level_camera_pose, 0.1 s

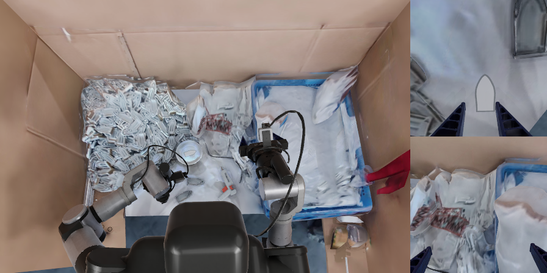R 178 1082 390, -14 56 82, 99 1 17, 103. L -202 1333 228, 1 100 1, 42 1 -91, 34. Camera 1369, -1 94 34, 100 1 0
R545771348486556582599501517103 L450833307501600501542501409034

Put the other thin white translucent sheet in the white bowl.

L449834306500600501543500410033
